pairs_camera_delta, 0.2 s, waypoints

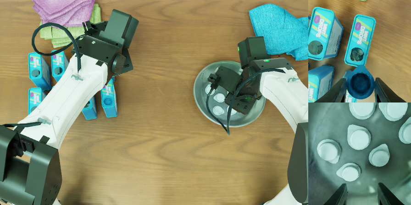R 230 -8 917, -3 22 97, 53 -82 20, 31. L -118 -100 839, -15 -9 98, 95 -30 11, 30. Camera 915, 2 -33 -94

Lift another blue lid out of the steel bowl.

R: position x=+0 y=+0 z=+0 rotation rx=-0.2 ry=+0.1 rz=+0.0 grip=+1 | L: position x=-6 y=+4 z=+8 rotation rx=-0.8 ry=-1.2 rz=+0.0 grip=-11
